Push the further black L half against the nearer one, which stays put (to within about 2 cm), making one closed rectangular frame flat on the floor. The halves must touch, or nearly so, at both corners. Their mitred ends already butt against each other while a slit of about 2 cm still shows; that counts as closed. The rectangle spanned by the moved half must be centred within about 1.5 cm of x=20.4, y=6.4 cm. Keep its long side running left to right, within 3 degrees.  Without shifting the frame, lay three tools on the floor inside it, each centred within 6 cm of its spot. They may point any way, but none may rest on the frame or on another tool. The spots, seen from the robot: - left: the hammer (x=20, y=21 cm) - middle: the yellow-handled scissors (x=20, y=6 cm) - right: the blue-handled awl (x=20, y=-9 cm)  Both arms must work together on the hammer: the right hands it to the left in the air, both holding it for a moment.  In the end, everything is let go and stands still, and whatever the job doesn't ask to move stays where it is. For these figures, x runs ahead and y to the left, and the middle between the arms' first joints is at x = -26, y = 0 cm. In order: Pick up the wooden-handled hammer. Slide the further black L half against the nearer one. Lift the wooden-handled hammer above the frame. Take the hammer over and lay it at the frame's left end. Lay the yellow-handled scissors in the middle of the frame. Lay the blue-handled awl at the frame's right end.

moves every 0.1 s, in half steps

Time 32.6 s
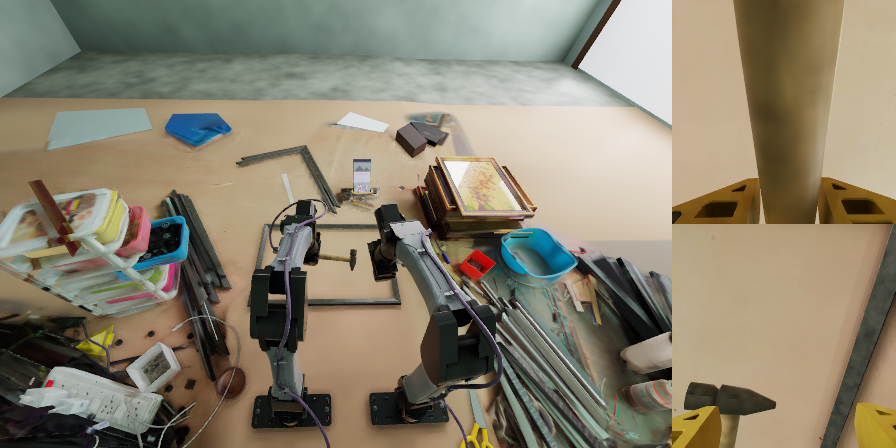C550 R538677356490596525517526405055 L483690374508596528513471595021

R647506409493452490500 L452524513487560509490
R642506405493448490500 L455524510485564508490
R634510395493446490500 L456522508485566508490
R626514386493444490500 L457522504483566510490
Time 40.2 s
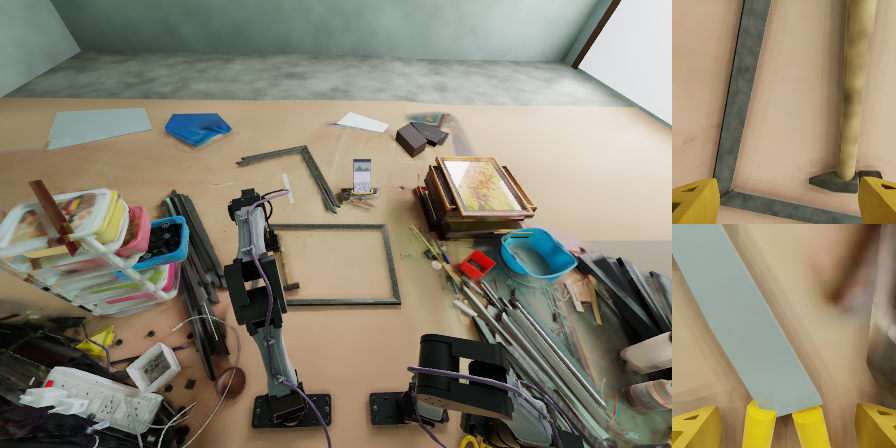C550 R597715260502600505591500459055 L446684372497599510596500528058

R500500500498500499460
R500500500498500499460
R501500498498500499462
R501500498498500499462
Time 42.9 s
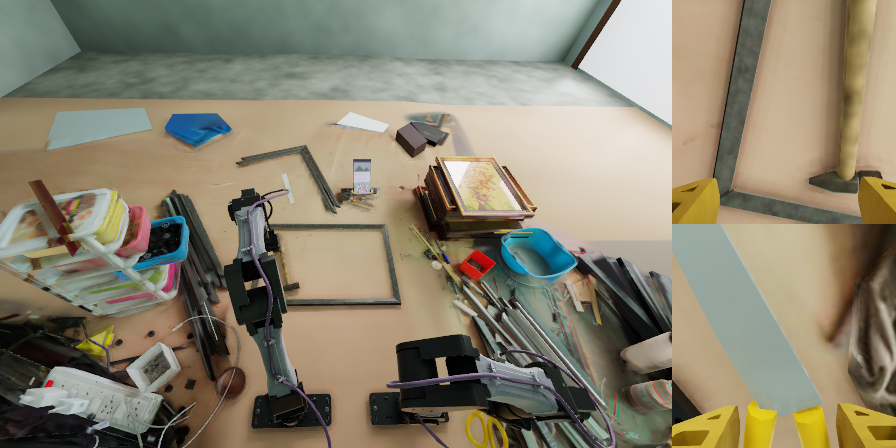C550 R598700271502600504591500459039 L446684372497599510596500528058

R481496536500498500490
R458492573502494501490
R436492600503496503490
R415496621505498505490
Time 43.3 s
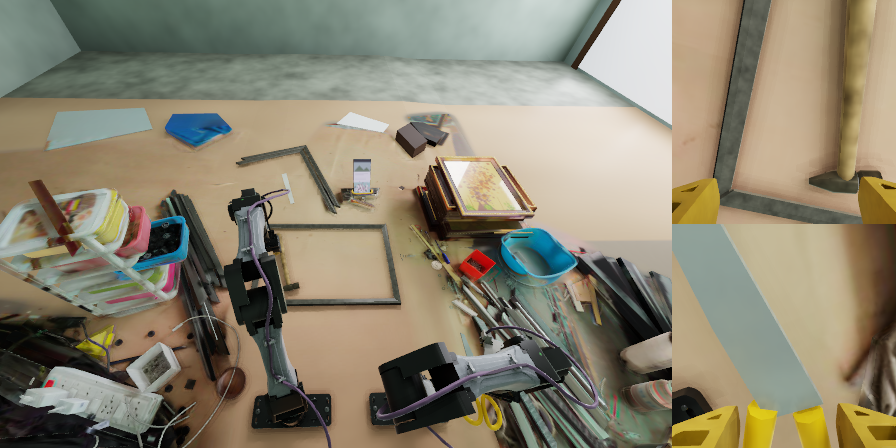C550 R594696286507600506595495470039 L446684372497599510596500528058

R402502626504504509490
R400506623501510513490
R407504621499514510490
R415500621498518508490
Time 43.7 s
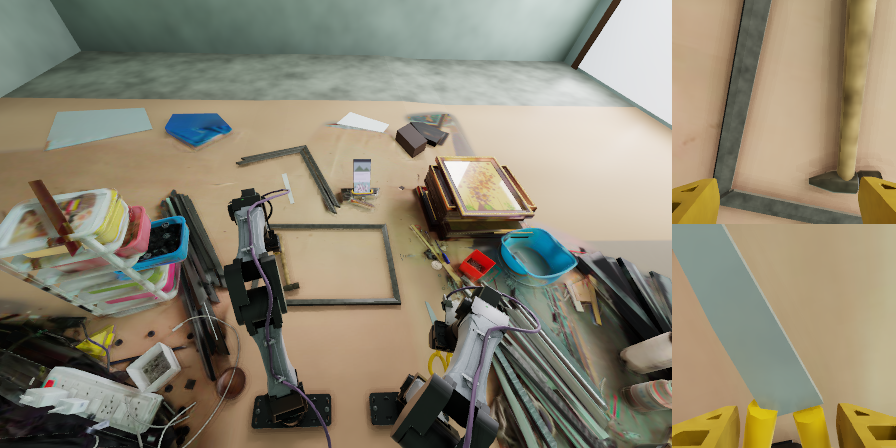C550 R577695308502600507598500481039 L446684372497599511596500528058

R424494628499518502490
R423496632502516499490
R419500637507514498490
R415504638509512496490
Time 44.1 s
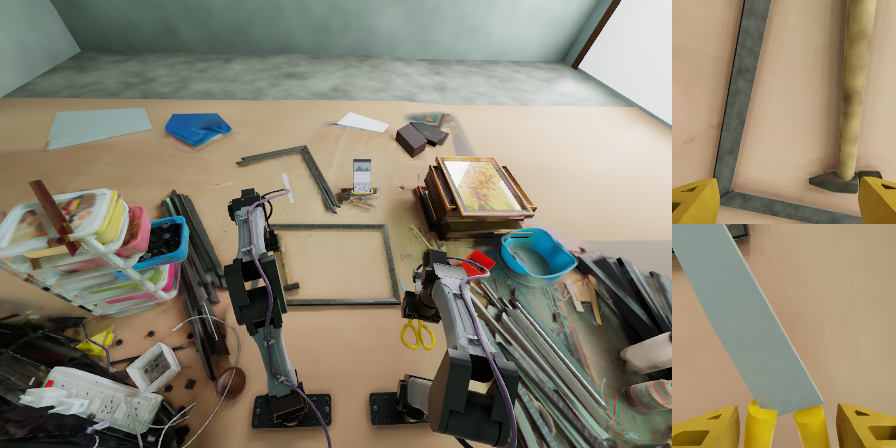C550 R561693327500600504599500484039 L446684372497599511596500528058

R410506641511510497490
R401512636511506497490
R396516632513504498490
R387520626511502497490
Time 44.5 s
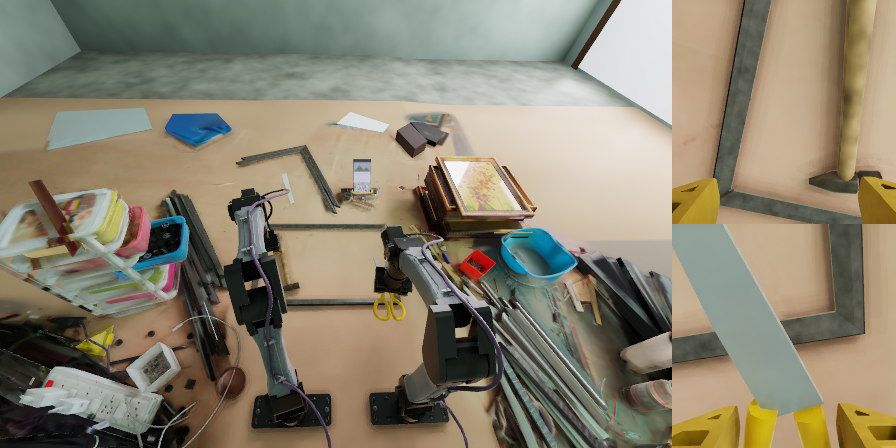C550 R542693346501600506599500488039 L446684372497599511596500528058

R384524621511502499490
R379526617511500499490
R376530612509500498490
R375532610509498498490
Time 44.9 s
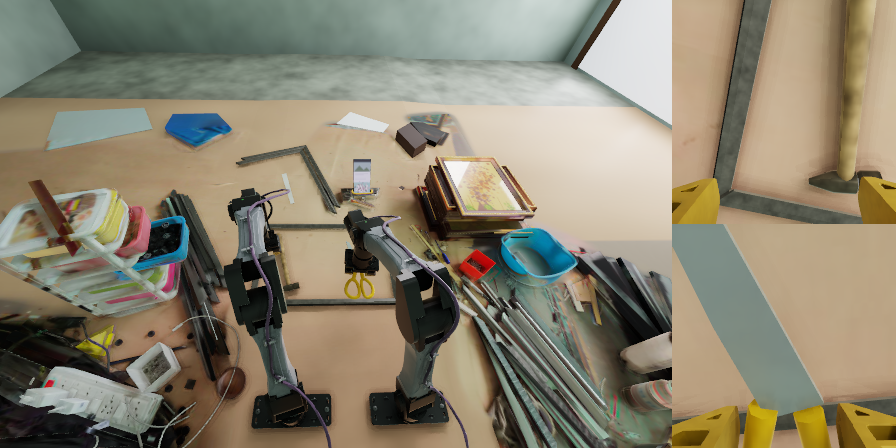C550 R520695364500599511600501493039 L446684372497599511596500528058

R375536604507496498490
R390542587501496496490
R402548574495496495490
R434566550490498493490
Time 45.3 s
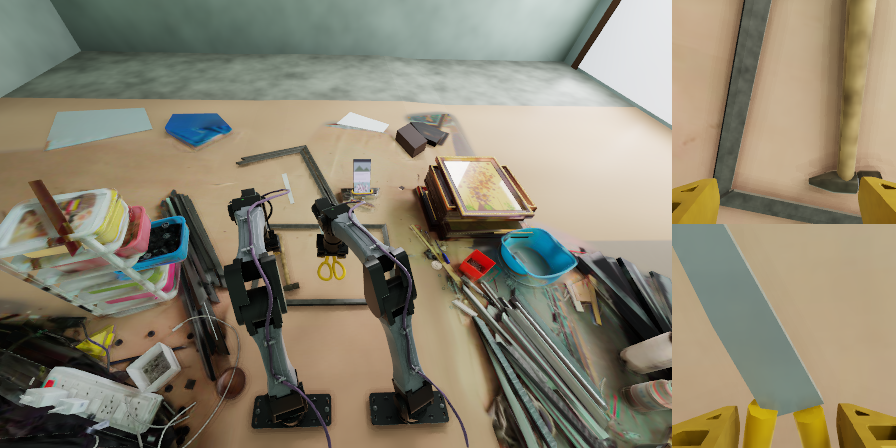C550 R501697379498599515600503498039 L446684372497599511596500528058

R461584528484500491490
R493592504479502492490
R505590497479502492490
R508576494483502495490
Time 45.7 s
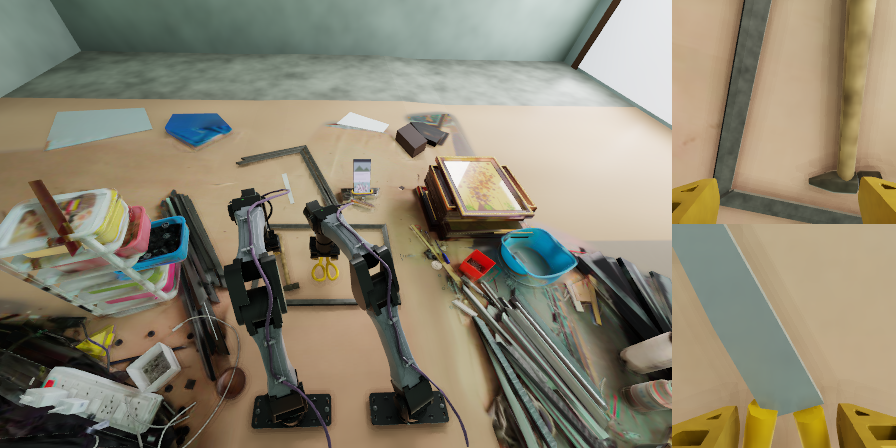C550 R495707382501600509600499499039 L446684372497599511596500528058

R504562499486502498490
R504546501490502499490
R504538501492502500490
R506534500494502500490
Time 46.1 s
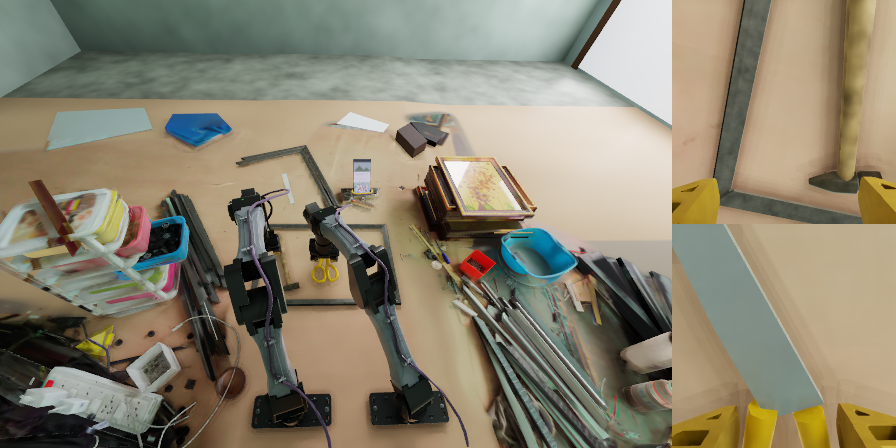C550 R495709382502600507600499499039 L446684372497599511596500528058

R507534498494502500490
R507536498494502500490
R507536498494502500490
R505534497494502500490
R503532497494500500490
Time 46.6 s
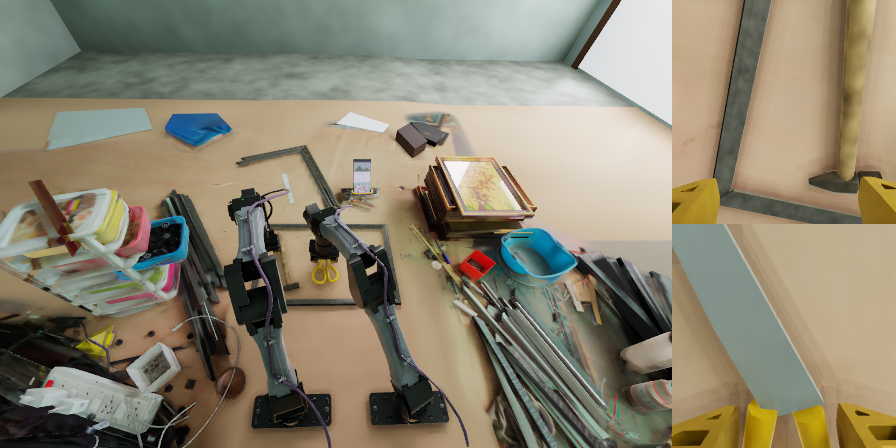C550 R495711382502600505600498499039 L446684372497599511596500528058

R502524499
R503512503
R502500507
R502496509
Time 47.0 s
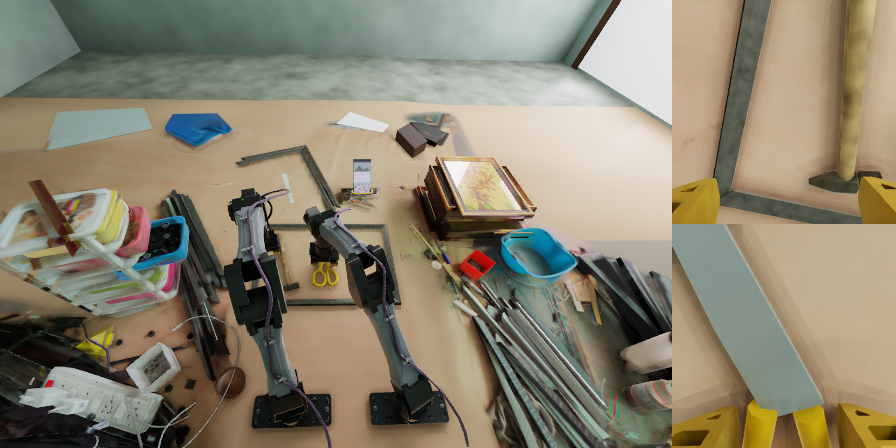C550 R495714381502600503600498499039 L446684372497599511596500528058

R502496507
R501496504
R499496502
R499496502
R499496502
R498496501
R498496501
R498496501
R498496501
R498496499
R498496501
R498496501
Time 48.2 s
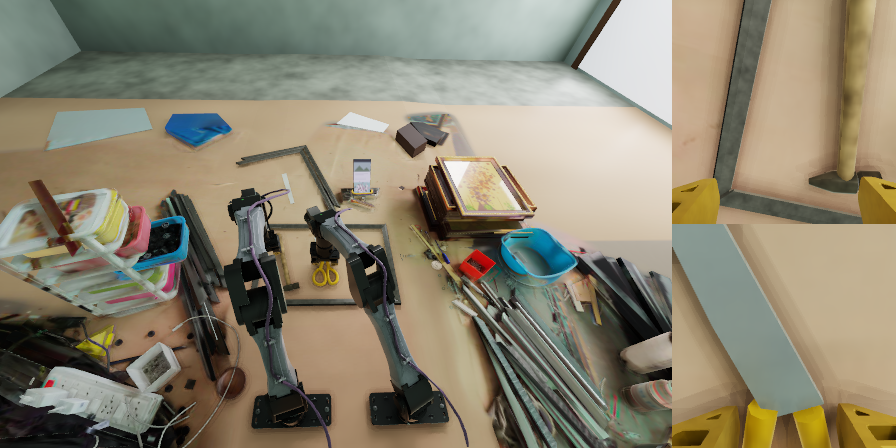C550 R496714382502600504600499498039 L446684372497599511596500528058

R499496502500500500524
R501498498500500500524
R501502496498500499521
R502504494
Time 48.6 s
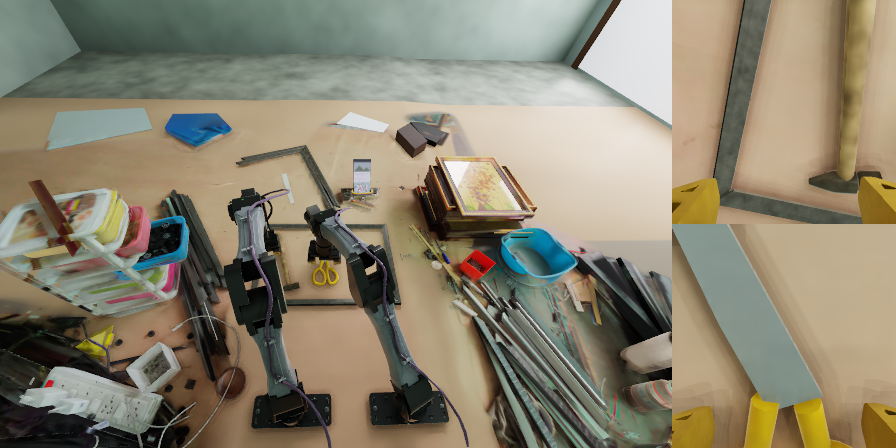C550 R495713383501600505600499498061 L446684372497599511596500528058

R502504494
R504504495
R502482492502500499500
R503462490505500497500
R512434489511500499500
R522404488517500499500
R558398494522498496500
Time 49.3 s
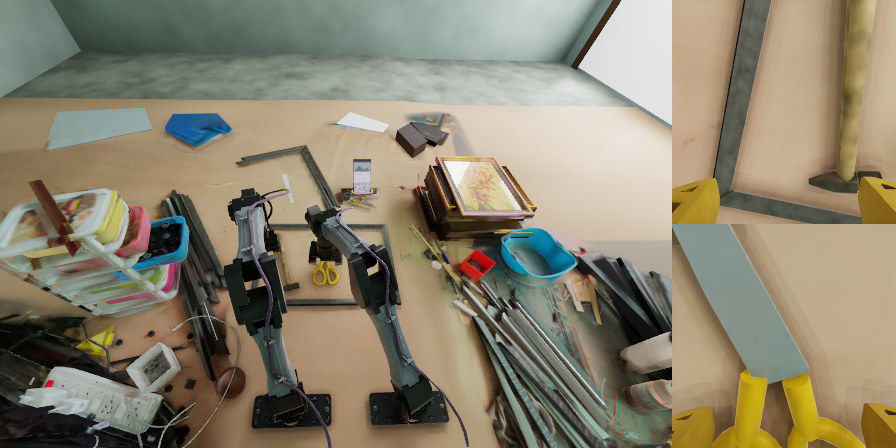C550 R496712380502600504600499498061 L446684372497599511596500528058

R586404506526494495500
R627428520527490491500
R659450533528490489500
R672460539531486488500
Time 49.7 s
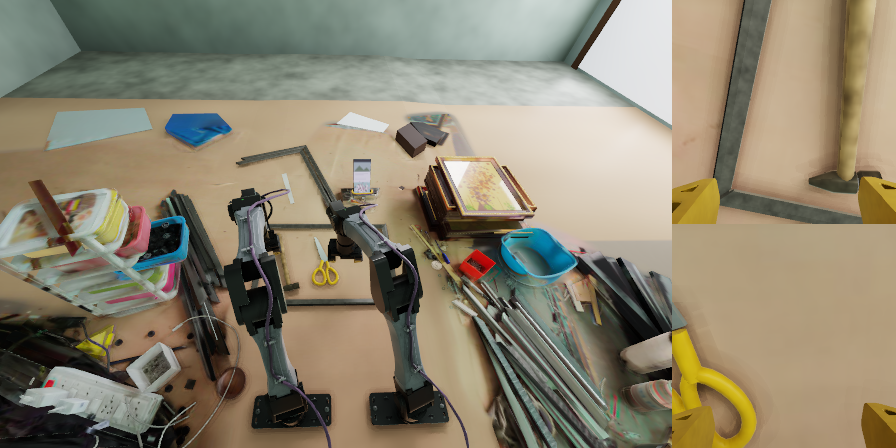C550 R517703378504600509600496500061 L446684372497599511596500528058

R669458540533482487500
R661452542535480487487
R658448543537478486487
R661450542535476485482
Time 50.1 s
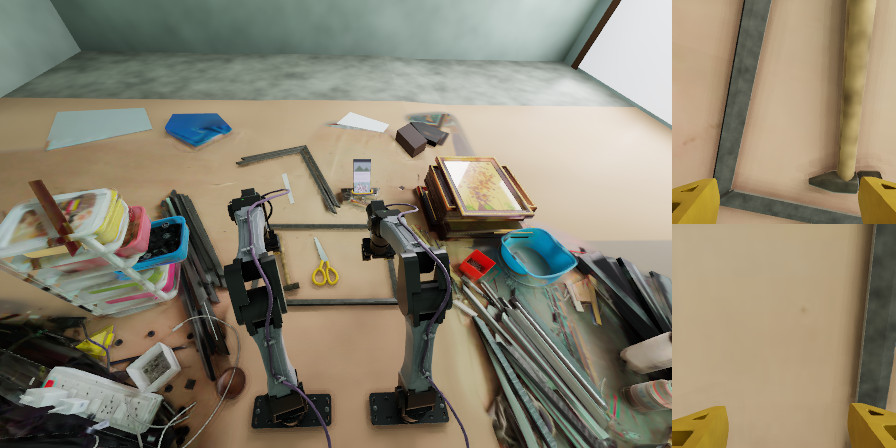C550 R544701380507598516600492504046 L446684372497599511596500528058

R664452539534476483488
R664452539534476483483
R662452536532476482489
R658452535532476482486
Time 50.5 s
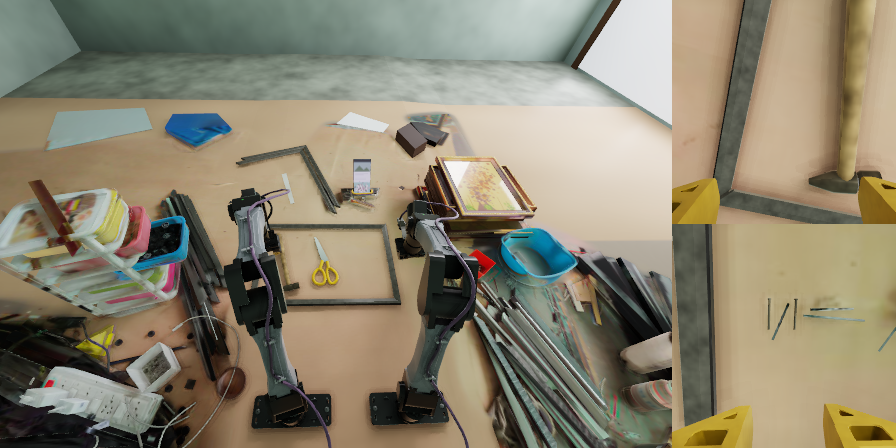C550 R573699383512596524598485509025 L446684372497599511596500528058

R654450536532474484491
R631452536531476486495
R612456538529478487500
R580460546526480489500
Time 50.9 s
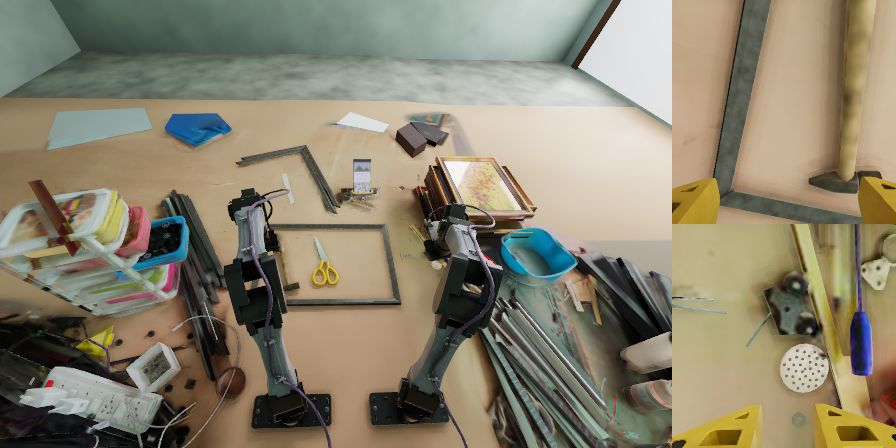C550 R595697383514594532597480514018 L446684372497599511596500528058

R562468547524484490500
R544482542519488493500
R536490535514490496500
R526486532514494496500
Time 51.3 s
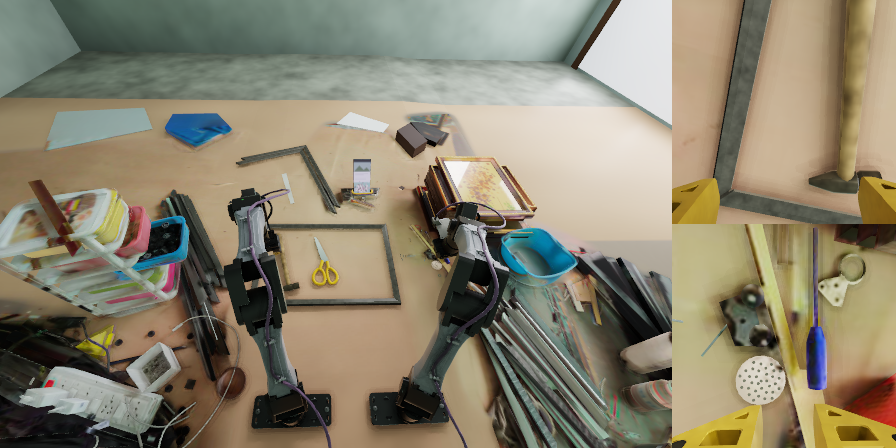C550 R601696385514593535596478518018 L446684372497599511596500528058

R518482530514496496500
R511482526514496496500
R511482526514498496500
R511482526513498498500
